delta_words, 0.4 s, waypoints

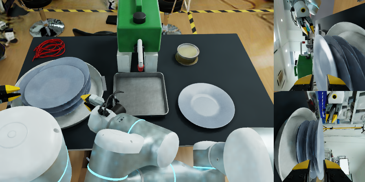R -184 689 511, -76 33 56, -25 -95 21, 24. L -448 690 551, 88 23 42, -21 97 -8, 23. Camera 845, 1 78 63, 100 -1 0

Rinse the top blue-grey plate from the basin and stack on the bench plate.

R left 10 down 4 tipaway 0 open 1 L left 10 down 4 away 2 tipnear 1 open 1
